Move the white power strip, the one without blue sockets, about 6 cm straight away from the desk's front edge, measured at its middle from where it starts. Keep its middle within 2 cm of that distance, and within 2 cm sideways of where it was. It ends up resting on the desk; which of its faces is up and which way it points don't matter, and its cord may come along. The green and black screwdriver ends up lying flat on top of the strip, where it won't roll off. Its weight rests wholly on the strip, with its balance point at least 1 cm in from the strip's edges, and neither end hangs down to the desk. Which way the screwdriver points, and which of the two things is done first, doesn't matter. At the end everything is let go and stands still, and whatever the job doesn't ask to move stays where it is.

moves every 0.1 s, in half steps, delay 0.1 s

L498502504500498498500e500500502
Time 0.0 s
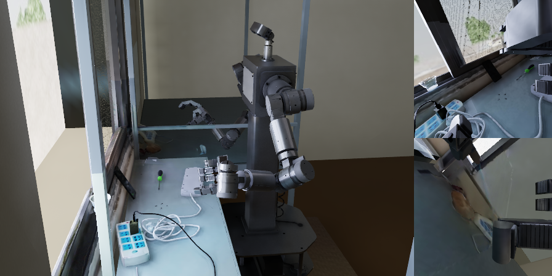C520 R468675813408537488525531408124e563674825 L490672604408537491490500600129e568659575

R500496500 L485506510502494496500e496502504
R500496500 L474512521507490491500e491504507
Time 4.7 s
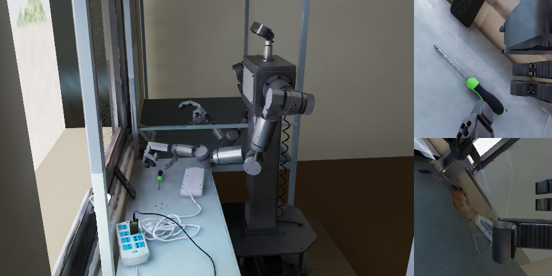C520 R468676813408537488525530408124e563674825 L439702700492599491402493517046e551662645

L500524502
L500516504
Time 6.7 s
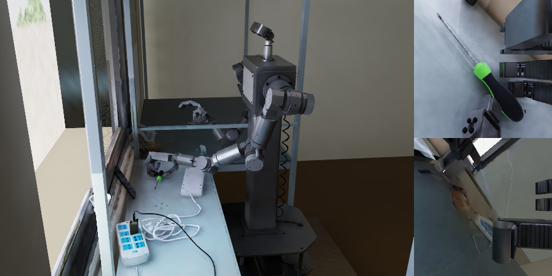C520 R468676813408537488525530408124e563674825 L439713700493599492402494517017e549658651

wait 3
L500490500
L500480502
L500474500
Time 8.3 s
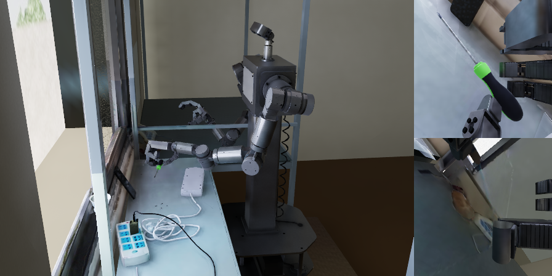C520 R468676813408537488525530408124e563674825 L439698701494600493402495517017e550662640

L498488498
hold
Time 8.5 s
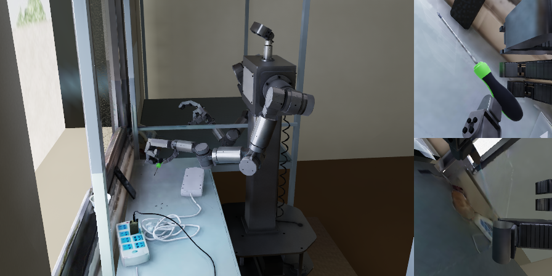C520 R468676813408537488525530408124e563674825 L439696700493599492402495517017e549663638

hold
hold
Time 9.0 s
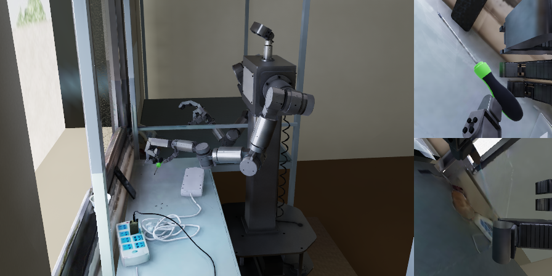C520 R468676813408537488525530408124e563674825 L442696700492599492402493517017e553664638

L589512493504500498500e596528502
L602516482e614524502
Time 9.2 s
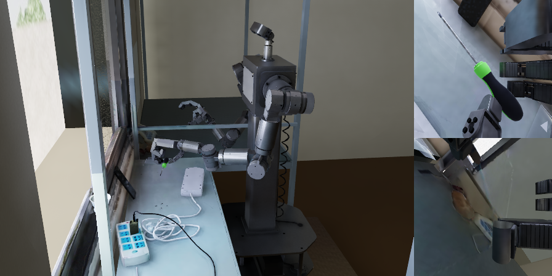C520 R468676813408537488525530408124e563674825 L451697700492600495402493517017e563667638

L611514473500496498500e624516503
L610510467498494498500e622504503
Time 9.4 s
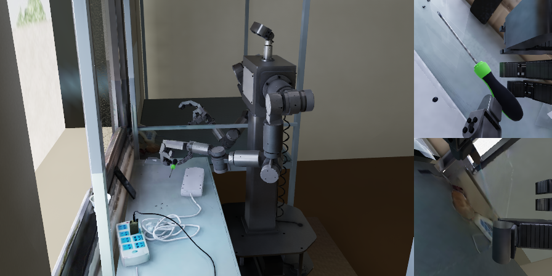C520 R468676813408537488525530408124e563674825 L466698696493600494401494515017e579669639

L598508466494496495500e608494503
L578506470494496495500e584490503
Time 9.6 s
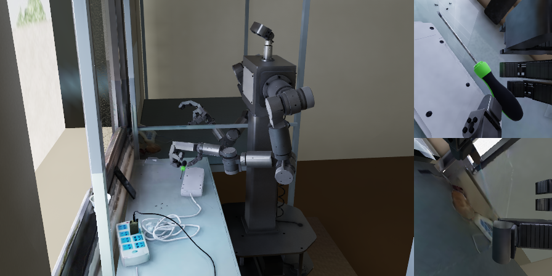C520 R468676813408537488525530408124e563674825 L475698692494600492401496514017e589668639

L546504479494498497500e552490501
L519502494e520496502
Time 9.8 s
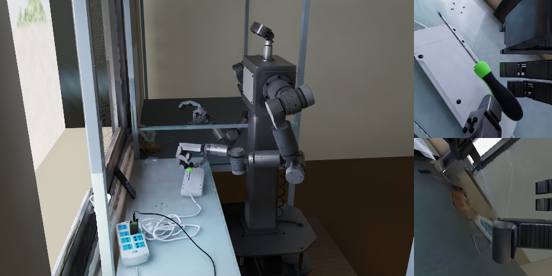C520 R468676813408537488525530408124e563674825 L479699691496600491401497513017e593668639

hold
hold
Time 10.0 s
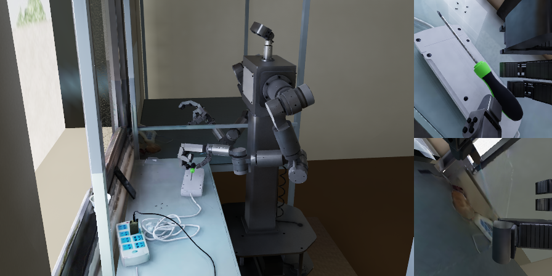C520 R468676813408537488525530408124e563674825 L480699690496599491401497513017e594667639

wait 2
L500504500
L500508500
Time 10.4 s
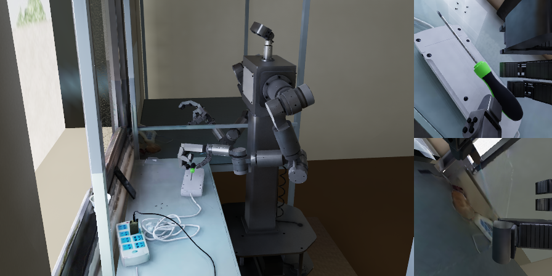C520 R468676813408537488525530408124e563674825 L480699690496599490401497514017e594668638

L500510500
L500510500
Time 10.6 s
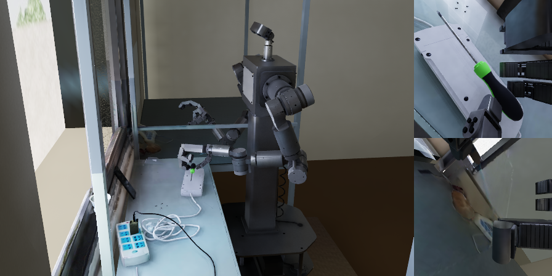C520 R468676813408537488525530408124e563674825 L480700690496599490401497514017e594668638

L500508500
L500506500
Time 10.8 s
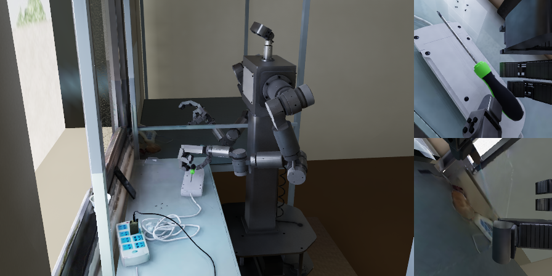C520 R468676813408537488525530408124e563674825 L480701690496599490401497514017e593668637

L500504500
L500504500
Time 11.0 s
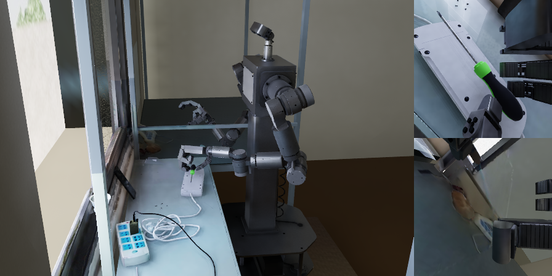C520 R468676813408537488525530408124e563674825 L479702690496599490401497514017e593668636

L500506500
L500506500
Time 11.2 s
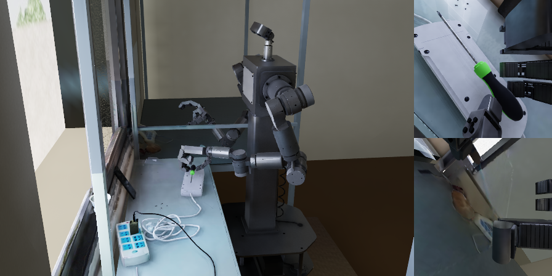C520 R468676813408537488525530408124e563674825 L479702690495599490401497514017e593668635

L500504500
L500504500
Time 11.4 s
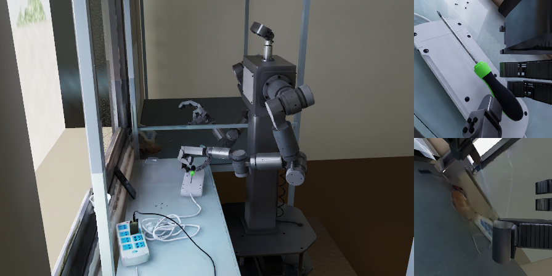C520 R468676813408537488525530408124e563674825 L479703690496599490401497514017e592669635

L500504500
L500504502
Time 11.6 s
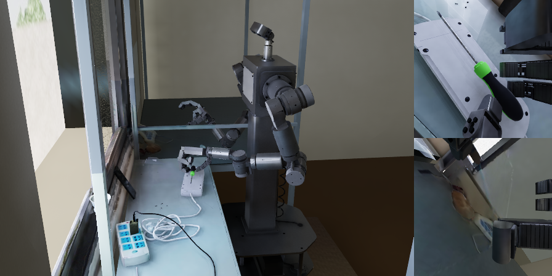C520 R468676813408537488525530408124e563674825 L479703690496599490401497514016e592669635

L500504502
L500506500
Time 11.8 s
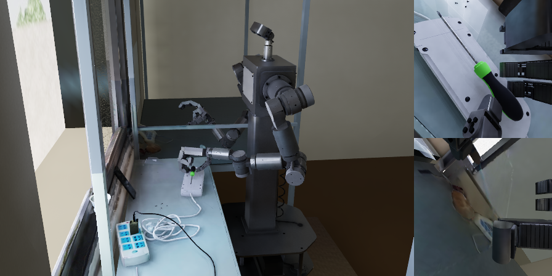C520 R468676813408537488525530408124e563674825 L479704690495599490401497514016e592669635

L502506500
L502504500
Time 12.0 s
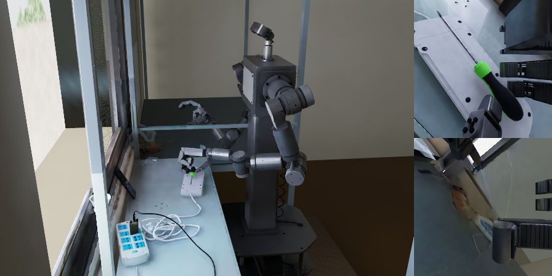C520 R468676813408537488525530408124e563674825 L479704690495599490401496514016e592669635

L500504500
hold
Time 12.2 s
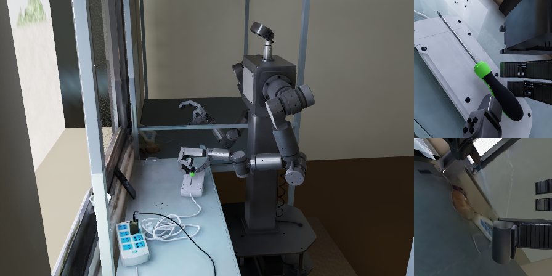C520 R468676813408537488525530408124e563674825 L479704690495599490401497513016e592669635

hold
hold
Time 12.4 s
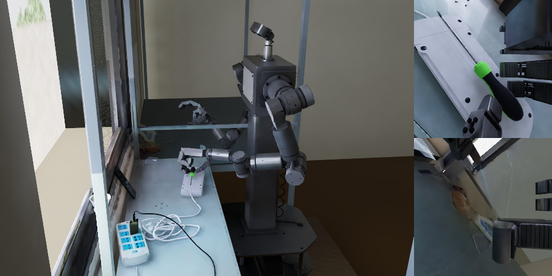C520 R468676813408537488525530408124e563674825 L479704690495599490401497513016e592669635

hold
L500498502500498502512e507496511
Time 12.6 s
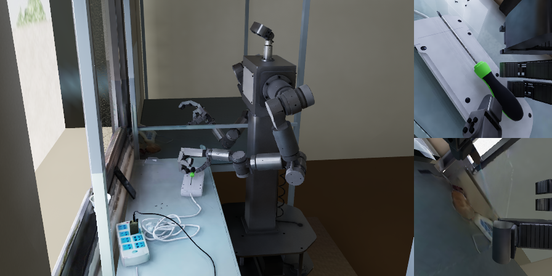C520 R468676813408537488525530408124e563674825 L479704690495599490401497513016e593668636

L502498502500498502512e507496513
L502494502502500498513
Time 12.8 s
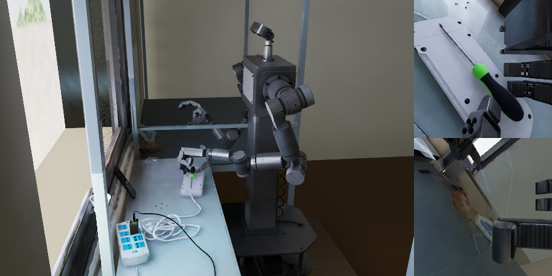C520 R468676813408537488525530408124e563674825 L479704691495599491401496513024e593668636

L500488500500500500510
L498482498498500504515e500500496
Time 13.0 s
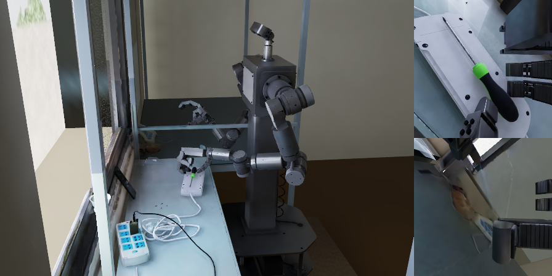C520 R468676813408537488525530408124e563674825 L480703691496600492401497513035e592669635

L498478500498500502513
L498480498498500502540
